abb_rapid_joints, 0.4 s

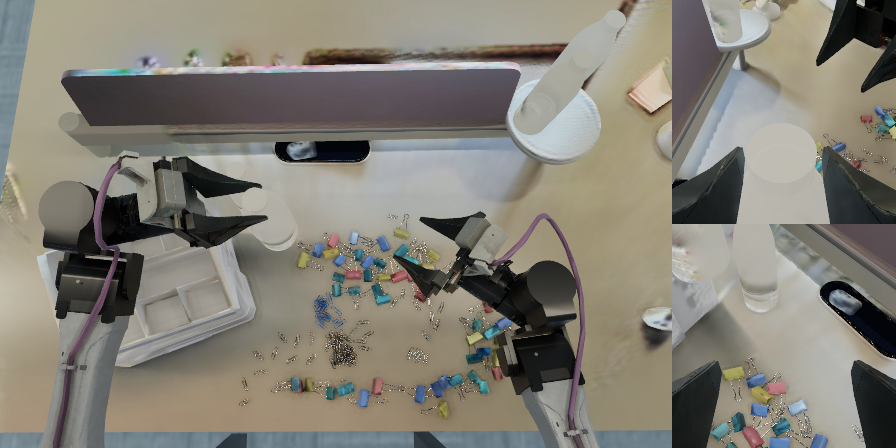R joints 8 96 78 10 -45 -5, 465 -127 302, 59 80 -11, 80 -60 -1, 70. L joints -6 119 123 2 73 -5, 495 97 407, 20 -98 3, -98 -20 -1, 40. Camera 316 -3 1002, 24 -1 -97, 0 -100 1
T_ROB_R: MoveAbsJ [7.5,95.8,77.5,9.5,-45.4,-5.5], vmax, fine, tool0;
T_ROB_R: g_MoveTo 69.6;
T_ROB_L: MoveAbsJ [-5.7,118.9,122.9,1.8,72.7,-4.8], vmax, fine, tool0;
T_ROB_L: g_MoveTo 40.4;

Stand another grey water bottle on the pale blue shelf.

T_ROB_R: MoveAbsJ [9.9,93.2,79.3,3.9,-52.0,-8.4], vmax, fine, tool0;
T_ROB_R: g_MoveTo 68.8;
T_ROB_L: MoveAbsJ [-11.3,114.2,119.5,0.8,73.7,-2.6], vmax, fine, tool0;
T_ROB_L: g_MoveTo 23.8;
